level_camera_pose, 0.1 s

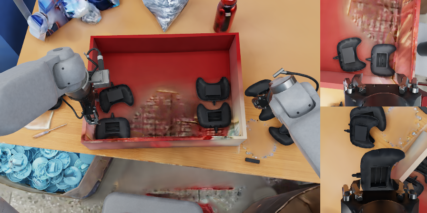R 330 943 372, 11 89 44, -84 32 -43, 68. L -195 979 322, 9 100 -3, 12 -4 -99, 76. Camera 1135, 0 94 33, 100 0 0
R583736343511589544416532457068 L451745330509600497512496401076

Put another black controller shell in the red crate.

R568732340492590542426523437044 L439741338505600496523495403085
